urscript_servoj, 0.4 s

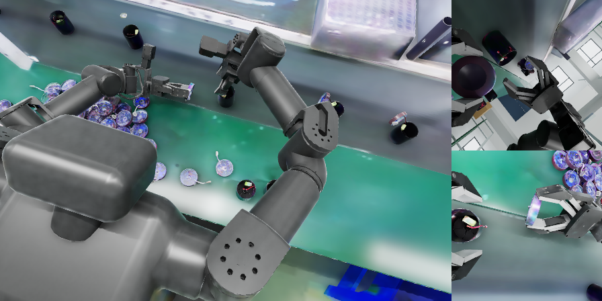R joints -70 -21 78 -71 -10 28 72, 507 -15 107, -16 39 -91, 96 26 -6, 69. L joints -26 36 -37 -75 65 31 -57, 448 79 92, 15 -99 -4, -63 -13 76, 60. Camera 54 -190 921, 28 9 -96, 34 -94 1
servoj([-1.2236, -0.3724, 1.3551, -1.2310, -0.1729, 0.4895, 1.2611]) # right
rq_move(89) # right
servoj([-0.4506, 0.6270, -0.6439, -1.3088, 1.1279, 0.5492, -0.9889]) # left
rq_move(111) # left

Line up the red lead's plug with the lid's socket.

servoj([-1.2267, -0.3706, 1.3861, -1.2804, -0.1273, 0.5043, 1.2219]) # right
rq_move(88) # right
servoj([-0.4817, 0.6110, -0.6532, -1.2604, 1.1411, 0.5954, -1.0018]) # left
rq_move(210) # left
